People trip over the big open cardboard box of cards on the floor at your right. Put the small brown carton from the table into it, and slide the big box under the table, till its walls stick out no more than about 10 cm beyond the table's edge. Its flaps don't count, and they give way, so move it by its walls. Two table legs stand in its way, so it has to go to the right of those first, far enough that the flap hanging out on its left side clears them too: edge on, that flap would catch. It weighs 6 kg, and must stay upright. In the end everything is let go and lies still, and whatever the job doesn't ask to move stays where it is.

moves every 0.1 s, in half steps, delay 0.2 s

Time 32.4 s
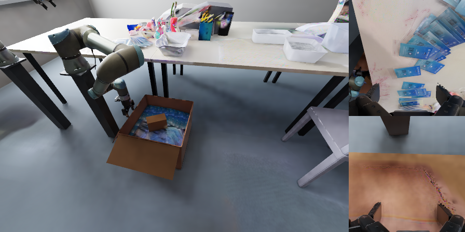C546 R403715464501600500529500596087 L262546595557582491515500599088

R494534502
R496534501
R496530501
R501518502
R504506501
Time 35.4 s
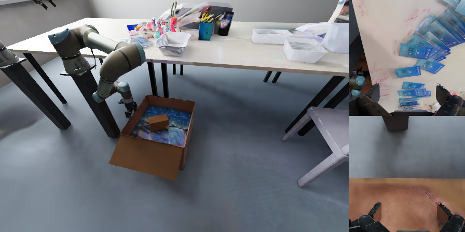C546 R407720463500600500529500596087 L262546595557582491515500599088

hold
hold
R498512499
R497524497499498498500
R497528497
R503514497
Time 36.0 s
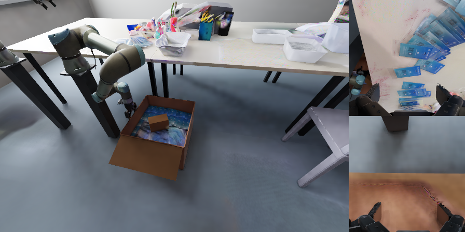C546 R406722463500600500529500596087 L262546595557582491515500599088

R508502498
R511496496
R511494496
R511494496
R510494497
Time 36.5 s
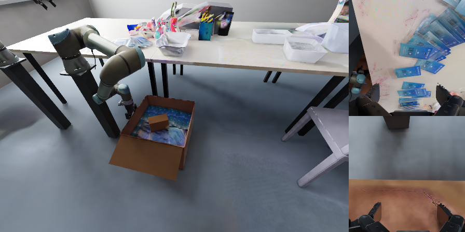C546 R407724462501600500528500596087 L262546595557582491515500599088

R511494496
R515494495
R517492495
R519492494
R500500500500500500500
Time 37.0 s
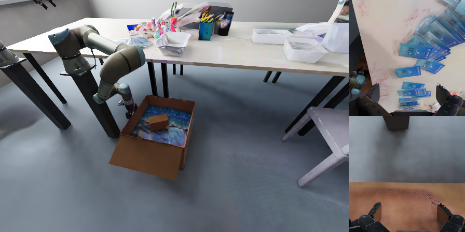C546 R408723462499600501528500596087 L262546595557582491515500599088

R500500500
R488508502
R490506501
R492506502
hold
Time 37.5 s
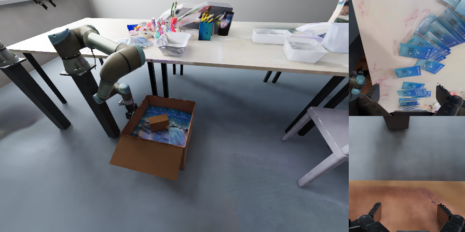C546 R407723462500600501528499596087 L262546595557582491515500599088

hold
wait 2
R504498499499500498500
R510496497499500496500
R511494496
R510494499
